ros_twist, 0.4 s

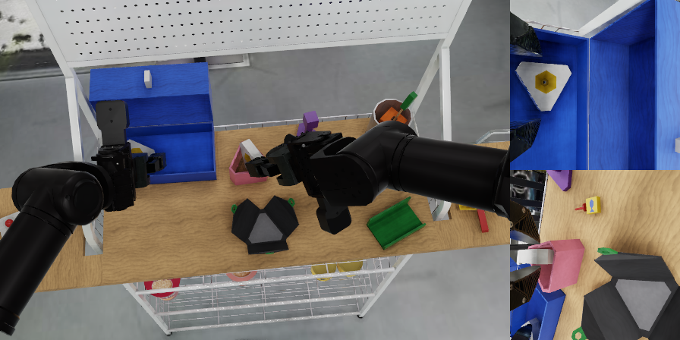R 610 -3 177, 48 36 -80, -46 88 12, 30. L 663 243 129, 59 -1 -81, -2 -100 -1, 71. Camera 146 60 1100, 43 -5 -90, -11 -99 0

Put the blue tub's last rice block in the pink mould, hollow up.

right_twist: {linear: {x: 0.011, y: 0.007, z: -0.020}, angular: {x: 0.00, y: 0.00, z: 0.00}}
right_gripper: {position: 0.031}
left_twist: {linear: {x: 0.016, y: 0.000, z: -0.024}, angular: {x: 0.00, y: 0.00, z: 0.00}}
left_gripper: {position: 0.072}
